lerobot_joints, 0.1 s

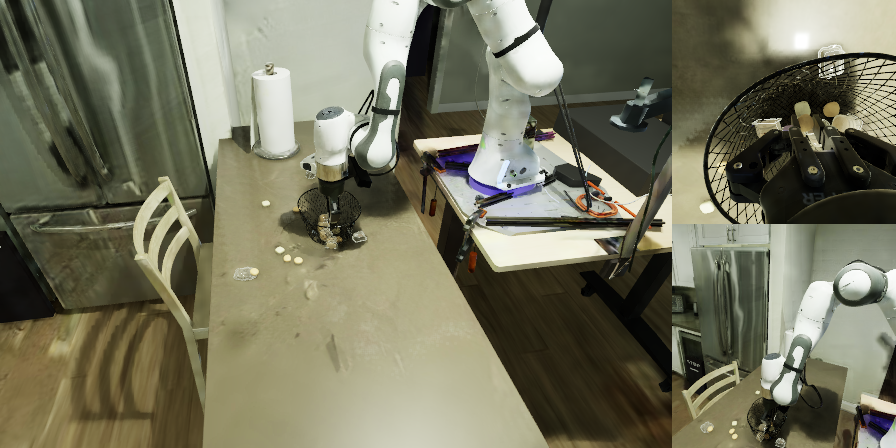R joints 0 37 3 -131 -4 167 7, 502 39 43, -1 2 -100, -1 100 2, 23. Camera 658 1011 823, -13 -77 -62, -99 17 0
{"j1.pos": 0.0, "j2.pos": 36.9, "j3.pos": 3.3, "j4.pos": -130.6, "j5.pos": -4.4, "j6.pos": 167.2, "j7.pos": 7.3, "grip.pos": 26}

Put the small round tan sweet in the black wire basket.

{"j1.pos": 1.2, "j2.pos": 37.6, "j3.pos": 2.0, "j4.pos": -129.3, "j5.pos": -5.2, "j6.pos": 166.8, "j7.pos": 7.6, "grip.pos": 0}
